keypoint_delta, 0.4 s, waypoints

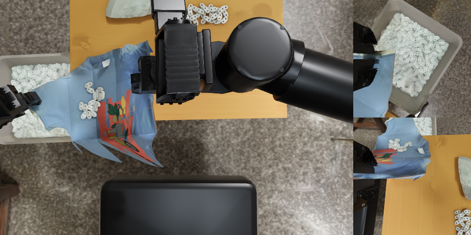R -57 655 88, -24 97 0, 97 24 4, 9. L -395 852 67, -5 100 7, 83 0 56, 9. Camera 907, -1 100 4, 100 1 0

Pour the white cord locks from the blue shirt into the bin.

R479471498504500501487497501 L495511509502501481517501491
